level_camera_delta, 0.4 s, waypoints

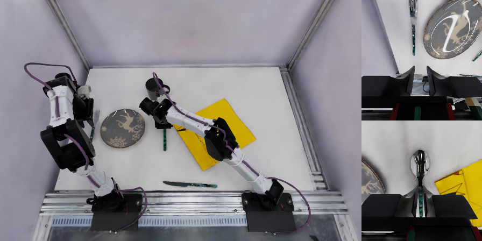R -98 939 526, -1 88 48, 100 -1 3, 14. L -417 814 469, -1 99 15, 100 -1 9, 36. Camera 956, -2 86 51, 100 2 0

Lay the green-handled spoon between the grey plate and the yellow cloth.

R507496511503503500486 L500500500500500500501
